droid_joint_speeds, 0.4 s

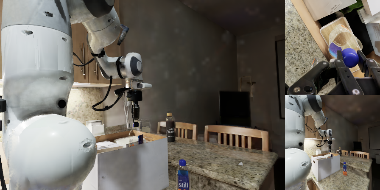R joints -2 -1 31 -116 1 115 66, 477 272 339, -1 0 -100, 60 80 0, 30. Camera -91 -343 460, 71 70 3, 70 -71 -4

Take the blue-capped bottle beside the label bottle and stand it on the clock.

[0.00, 0.00, 0.00, 0.00, 0.00, 0.00, 0.00, 0.92]
